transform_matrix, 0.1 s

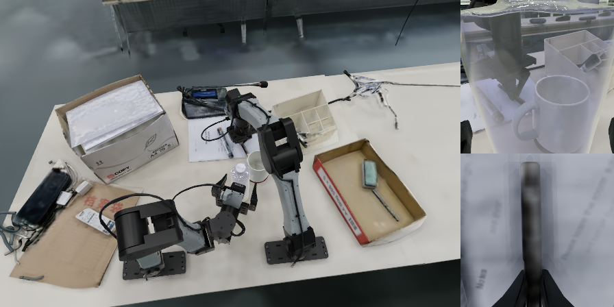R 433 -100 21, 4 2 -100, 32 -95 0, 11. L 206 -68 138, 91 -40 -6, -40 -92 -1, 97. Camera -136 -23 942, 49 -3 -87, -10 -100 -2
right matrix: 0.947 0.319 0.040 0.433 0.318 -0.948 0.017 -0.100 0.043 -0.004 -0.999 0.021; gripper: 0.011
left matrix: 0.052 -0.402 0.914 0.206 -0.035 -0.916 -0.401 -0.068 0.998 -0.011 -0.062 0.138; gripper: 0.097

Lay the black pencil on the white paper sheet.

right matrix: 0.947 0.319 0.041 0.433 0.319 -0.948 0.017 -0.100 0.044 -0.003 -0.999 0.021; gripper: 0.030
left matrix: 0.052 -0.402 0.914 0.206 -0.034 -0.916 -0.400 -0.068 0.998 -0.010 -0.062 0.138; gripper: 0.058
